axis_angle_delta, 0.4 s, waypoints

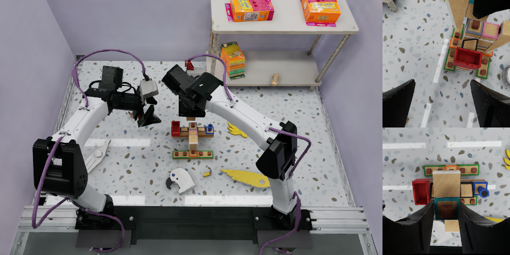R 318 12 201, 52 3 -85, -1 -100 -4, 31. L 338 136 178, 22 -84 -50, -97 -25 0, 80. Camera -170 15 961, 49 0 -87, 0 -100 1

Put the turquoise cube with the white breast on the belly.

right position: -0.5 -0.9 -0.2; rotation: -1.00 0.06 0.07 2.5; gripper: 0.0
left gripper: 8.1
